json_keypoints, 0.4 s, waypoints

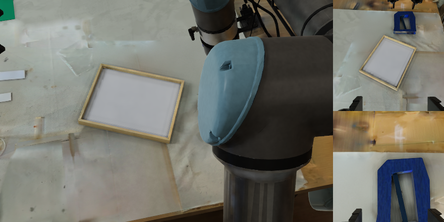R 562 -215 141, 8 -29 -95, -98 -18 -2, 87. L 525 246 320, 11 -52 -85, -98 -21 0, 87. Camera 5 -12 872, 53 -6 -84, -4 -100 5
{"right": {"points": [552.3, -179.7, 254.9, 614.3, -204.8, 141.8, 509.0, -224.4, 139.2]}, "left": {"points": [512.4, 308.5, 421.2, 473.1, 234.7, 319.9, 577.7, 257.3, 319.3]}}

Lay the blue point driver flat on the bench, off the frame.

{"done": true}
